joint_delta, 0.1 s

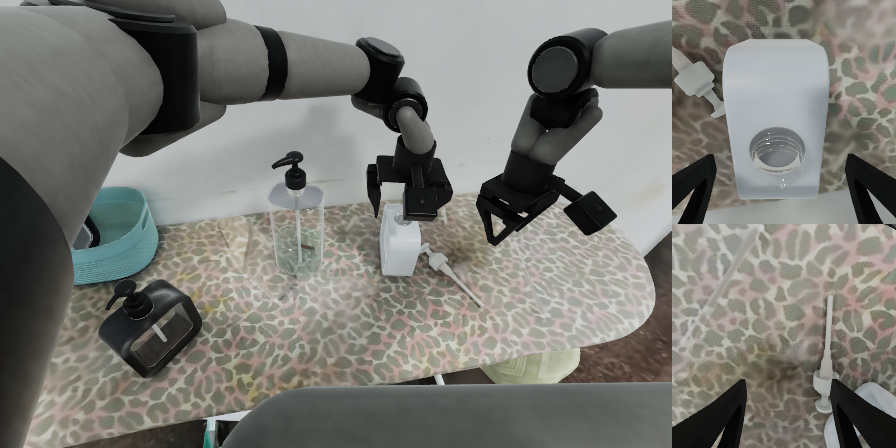R joints -88 45 -88 -89 -85 -74 1, 414 -207 127, -11 -4 -99, -55 83 3, 54. L joints -81 11 -79 -69 -14 -41 -72, 474 -55 114, -5 4 -100, 5 100 3, 82. Torso joints 444. Base. Camera 64 61 509, 70 -1 -72, -1 -100 0

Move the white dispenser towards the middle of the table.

R500500500500500500500501 L510496495502488505509499 B500500500
